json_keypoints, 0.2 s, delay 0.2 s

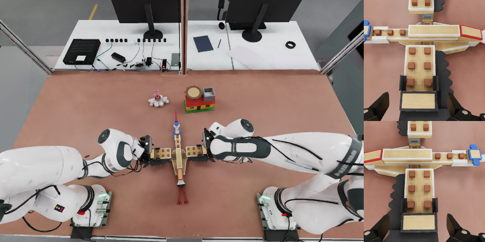R 273 -123 124, -3 42 -91, 100 8 1, 88. L 245 185 120, 4 -43 -90, -100 -9 0, 88. Camera 1 -1 1046, 44 1 -90, 1 -100 -1
{"right": {"points": [276.9, -173.2, 232.7, 219.6, -127.3, 123.4, 327.4, -118.2, 124.3]}, "left": {"points": [240.3, 236.1, 228.1, 191.5, 180.2, 119.4, 299.2, 189.8, 119.9]}}

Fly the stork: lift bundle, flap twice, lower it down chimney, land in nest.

{"right": {"points": [276.1, -156.1, 195.6, 218.1, -110.5, 86.5, 326.4, -101.1, 87.0]}, "left": {"points": [243.0, 219.2, 194.2, 193.7, 163.6, 85.5, 301.8, 173.1, 85.7]}}
